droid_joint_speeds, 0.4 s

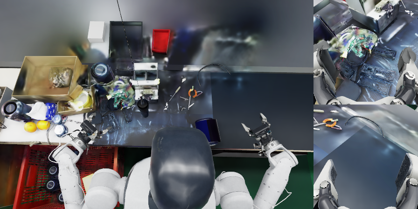R joints -120 -60 144 -115 -56 -57 8, 341 -435 188, 88 43 -18, 47 -82 32, 95. L joints 126 -67 -135 -127 58 -56 -5, 313 332 196, 79 -58 -20, -61 -75 -25, 95. Camera 79 44 1219, 30 1 -95, 2 -100 -1

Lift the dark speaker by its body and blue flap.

[-0.10, 0.03, -0.07, 0.06, -0.77, 0.05, -0.84, 0.22, 0.14, -0.01, 0.21, -0.08, 0.76, 0.04, 0.71, 0.22]
